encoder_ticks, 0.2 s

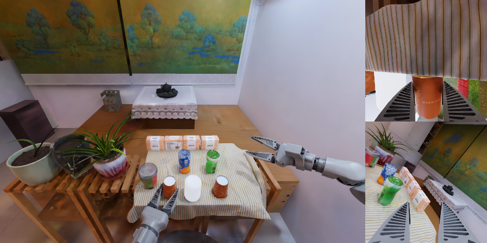R joints -40 -66 -67 -48 49 63 36, 449 -332 172, 68 71 -18, 66 -49 57, 74. L joints 55 46 94 -82 159 52 -55, 302 73 40, 93 -36 -1, 36 93 0, 65. Base. Camera -120 30 646, 86 -2 -51, -2 -100 1
1594,1295,1290,1497,2607,2768,2456,74,2674,2569,3116,1110,3860,2640,1423,65,0,0,2048

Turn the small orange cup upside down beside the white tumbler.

1594,1295,1290,1497,2607,2768,2456,75,2674,2567,3116,1112,3859,2640,1425,63,0,0,2048
